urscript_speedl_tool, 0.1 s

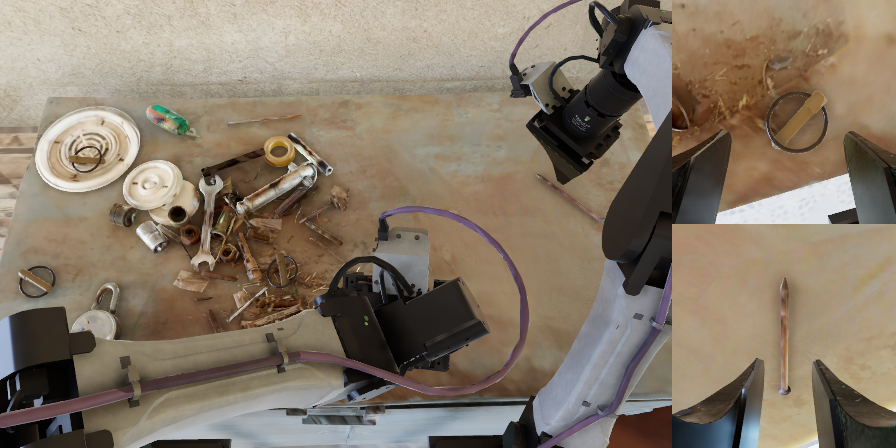R 347 636 401, -10 99 10, 71 0 71, 31. L 84 640 154, 25 83 50, 97 -19 -17, 74. Camera 692, 0 90 44, 100 0 0

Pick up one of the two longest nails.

speedl(in_tool([0.000, 0.000, 0.000, 0.00, 0.00, 0.00]), a=5) # right
rq_move(166) # right
speedl(in_tool([-0.011, 0.016, 0.014, 0.00, 0.00, 0.00]), a=5) # left
rq_move(40) # left
